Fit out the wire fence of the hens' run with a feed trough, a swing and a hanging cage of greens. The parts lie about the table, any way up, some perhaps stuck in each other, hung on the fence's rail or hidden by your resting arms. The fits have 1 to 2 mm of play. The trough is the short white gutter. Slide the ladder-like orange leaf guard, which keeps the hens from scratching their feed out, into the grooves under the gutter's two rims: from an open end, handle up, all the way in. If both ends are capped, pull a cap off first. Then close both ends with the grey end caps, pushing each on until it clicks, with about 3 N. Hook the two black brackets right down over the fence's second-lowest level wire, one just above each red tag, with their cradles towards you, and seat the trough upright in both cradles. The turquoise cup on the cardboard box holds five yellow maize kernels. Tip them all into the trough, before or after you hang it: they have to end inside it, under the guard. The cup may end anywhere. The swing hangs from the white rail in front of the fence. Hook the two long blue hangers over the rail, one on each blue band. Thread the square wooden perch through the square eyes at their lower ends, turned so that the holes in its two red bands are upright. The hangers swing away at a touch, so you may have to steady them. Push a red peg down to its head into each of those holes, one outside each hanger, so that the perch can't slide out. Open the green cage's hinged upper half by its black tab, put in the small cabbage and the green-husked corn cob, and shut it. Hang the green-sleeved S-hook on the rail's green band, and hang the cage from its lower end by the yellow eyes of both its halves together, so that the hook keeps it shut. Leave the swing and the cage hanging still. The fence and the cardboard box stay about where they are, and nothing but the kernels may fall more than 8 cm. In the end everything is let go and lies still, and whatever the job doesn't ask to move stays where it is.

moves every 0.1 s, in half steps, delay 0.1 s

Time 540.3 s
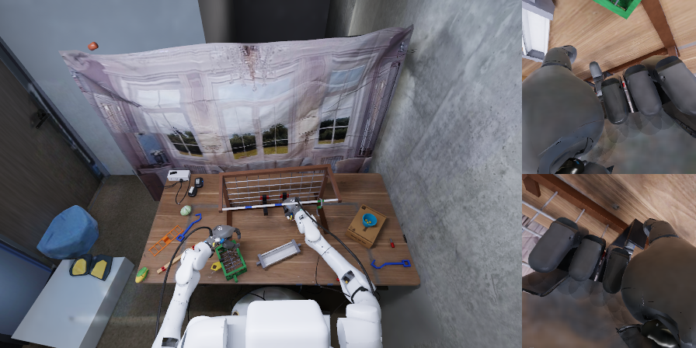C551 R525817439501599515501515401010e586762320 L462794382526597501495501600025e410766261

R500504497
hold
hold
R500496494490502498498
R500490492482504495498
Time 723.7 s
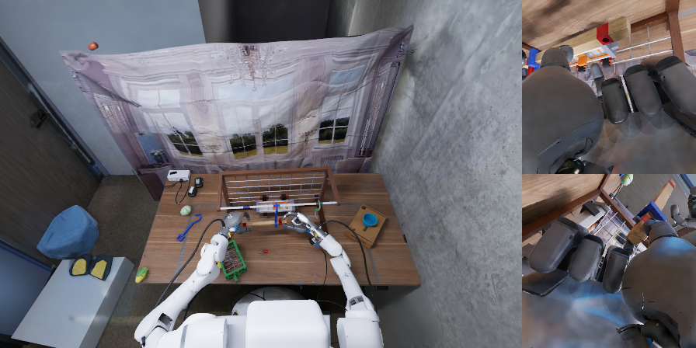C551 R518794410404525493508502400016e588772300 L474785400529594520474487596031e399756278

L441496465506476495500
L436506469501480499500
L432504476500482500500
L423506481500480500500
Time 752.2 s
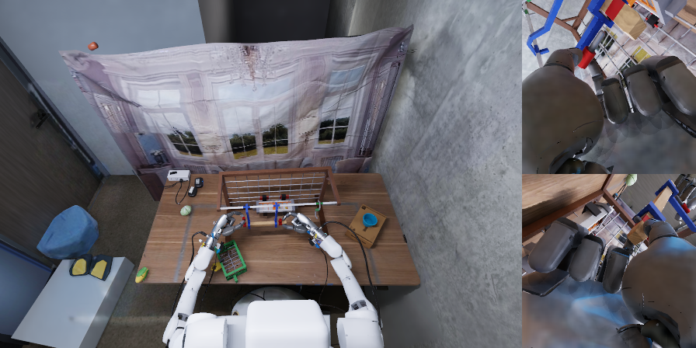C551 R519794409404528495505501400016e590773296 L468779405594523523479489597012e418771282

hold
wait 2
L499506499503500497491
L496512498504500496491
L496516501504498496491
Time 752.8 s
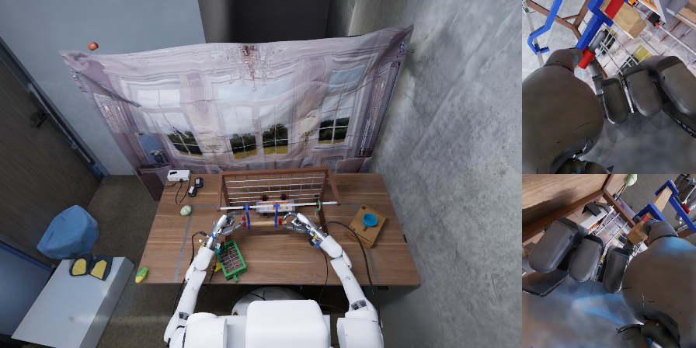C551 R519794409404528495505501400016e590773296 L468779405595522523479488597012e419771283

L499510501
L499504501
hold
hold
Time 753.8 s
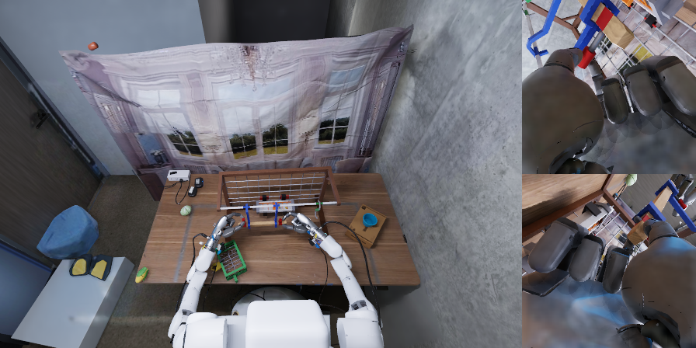C551 R519794409404528495505501400016e590773296 L468782405595521524478486597012e421772286

L500512500
L500512500
L499516501
L499518501
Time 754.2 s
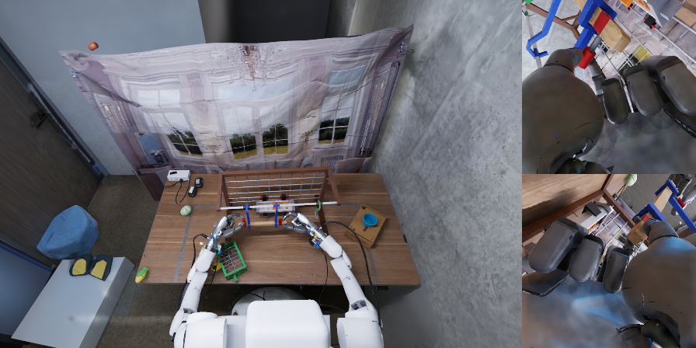C551 R519794409404528495505501400016e590773296 L468783405595520524478485597012e422772288

L499518501
L499514501
L499514501
L499512501
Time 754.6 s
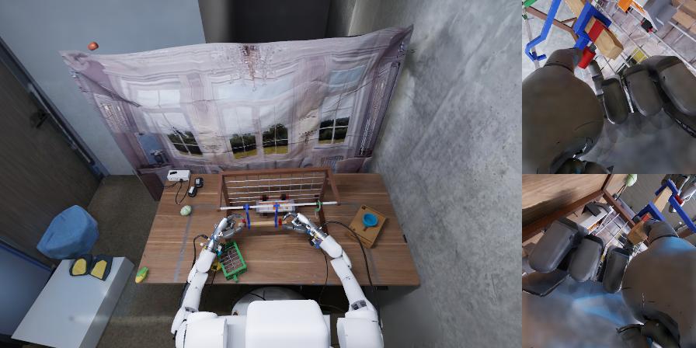C551 R519794409404528495505501400016e590773296 L468786405595520524478486597012e423772290

L499512501
L499514501
L499512501
L499506501
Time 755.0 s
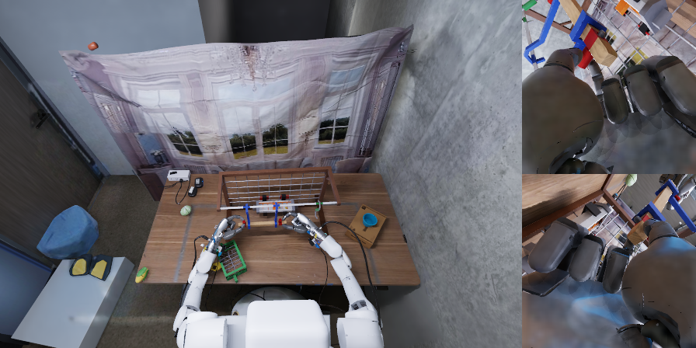C551 R519794409404528495505501400016e590773296 L468788405595520524478486597012e424772292

hold
hold
hold
L497502500500500500518
L497502500500500500518
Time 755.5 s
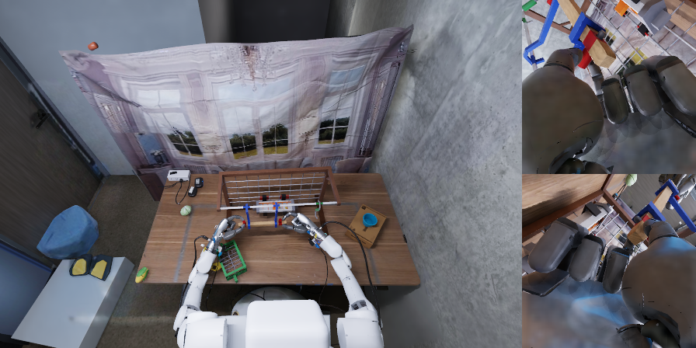C551 R519794409404528495505501400016e590773296 L468789405595520524478486597012e425772292

L499502501500500500512
hold
hold
hold
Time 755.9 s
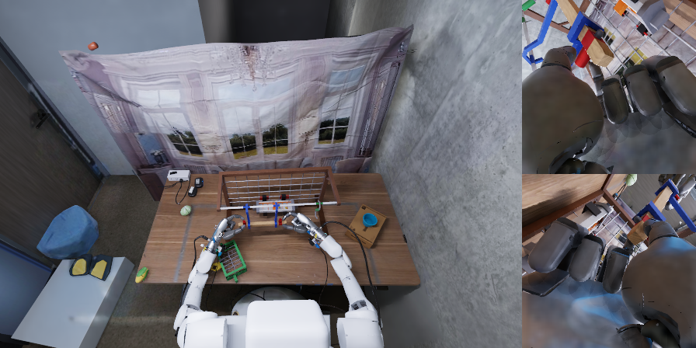C551 R519794409404528495505501400016e590773296 L467789405595520524478486597025e425772293

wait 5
R500500500499500499518
R500500500499500499518
R499500499501500499514
hold
hold
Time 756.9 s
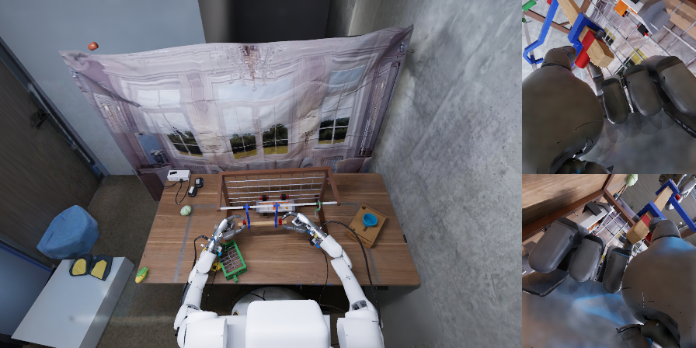C551 R519794409404529495505501400029e590773296 L468789405595520524478486597025e425772293

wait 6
R523512501 L486498497
R544526500 L471496495
R552534501499498496500 L461496496
R550534498499496493500 L459498497
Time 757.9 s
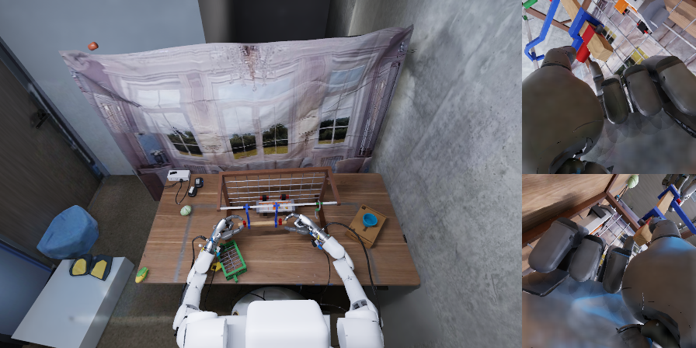C551 R523797408405529494506501400029e591772297 L464788404595520524479486597025e424772293

R529532481502490482500 L461496496
R507534466503486470500 L461496496
R493528457503482468500 L458502484493498510500
R491528451503482468500 L457506474488496516500
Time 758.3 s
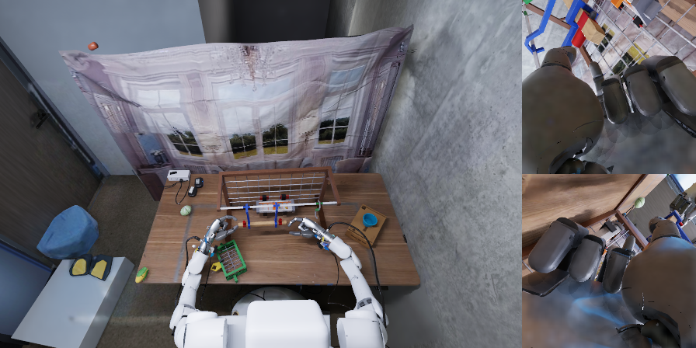C551 R528805403411544488514500401029e596770298 L457787403595521524479487597025e420770291

R491528451501484466500 L461510460488496519500
R491526451501484466500 L468514456488496519500
R492522453504484466500 L473516456486496521500
R495520456504484466500 L476514457486496521500
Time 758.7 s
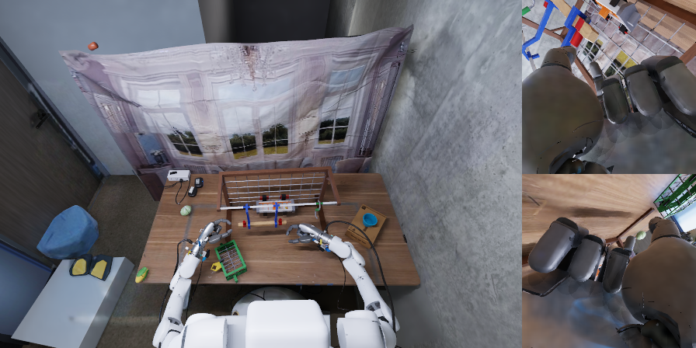C551 R526811394426564479525497403029e603767293 L450789398591534525477492597025e410766277

R496518457504486466500 L480514458488496519500
R497516459507486466500 L482514460488496519500
R500512459507486466500 L485516460485496519500
R503512462507486466500 L486514461485496519500
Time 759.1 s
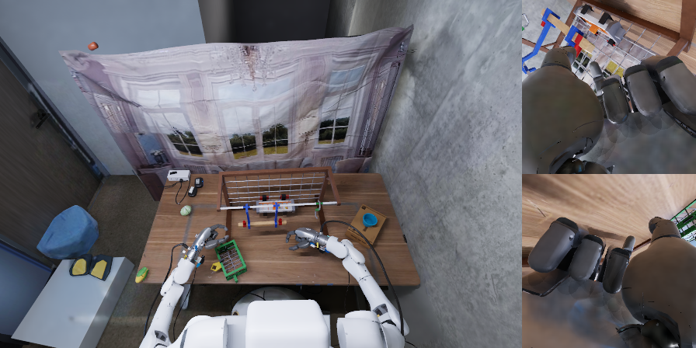C551 R526815386447581476532493406029e608764290 L446792391584548524474498597025e402759265

R506508465507488466500 L489514461486498521500
R508506468510488466500 L489514461486498521500
R511500471510488466500 L487514463488496519500
R514498471510490466500 L487514463488496519500
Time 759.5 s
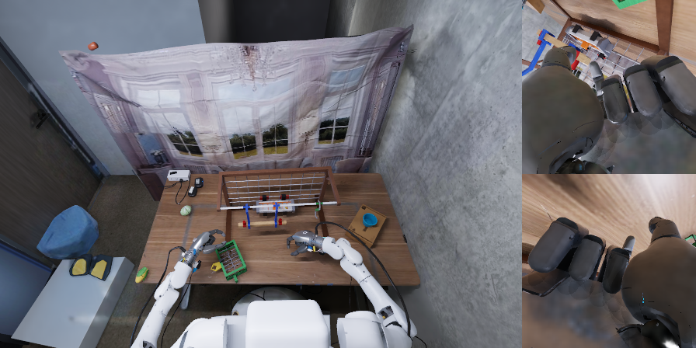C551 R529818380471593478538490408029e613761288 L444795384577561521472503596025e397751256

R515490475514490468500 L486514461486496521500
R515486475514490468500 L486512461486496521500
R519480480517492468496 L487510463487498518500
R520474484518492470500e525474501 L487512463487498518500
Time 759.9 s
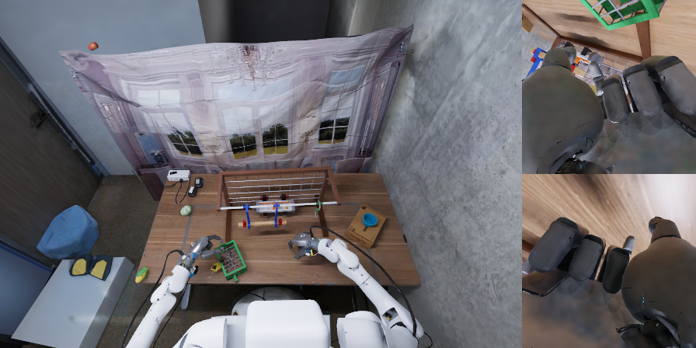C551 R533816376496599487541490409029e616758287 L441797377567572517468508594025e393743248

R520460490520492471500e525472504 L485512463488496519500
R520452495521494473500 L486512464488496519500
R510462499515496484500 L491506476492498512500
R503468500509498492500 L495502483495500507500
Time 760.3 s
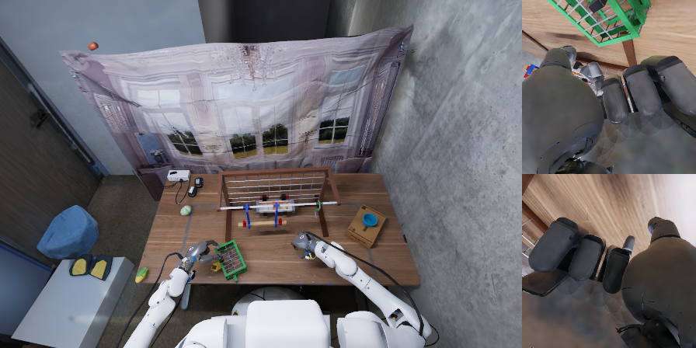C551 R538809375516599501543494410028e620754287 L438800371558581512464512593025e392736243

R504470504507500493500 L493504487495500507500
R504466507509500495500 L495504488495500507500
R505470509509500495500 L496502490497500506500
R505476509507500496500 L498502491498500504500
